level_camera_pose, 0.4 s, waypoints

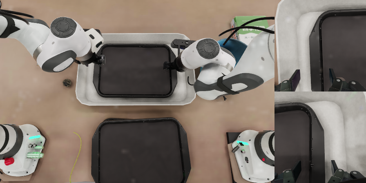R 187 826 368, -10 97 24, 99 10 0, 66. L -210 765 363, 1 99 14, 100 0 -1, 62. Camera 860, 0 96 28, 100 0 0
R547707342490597524599510500066 L447691341501599514600500499062

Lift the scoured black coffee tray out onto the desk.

R547706342490596524599510500065 L447691341500599514600500499062
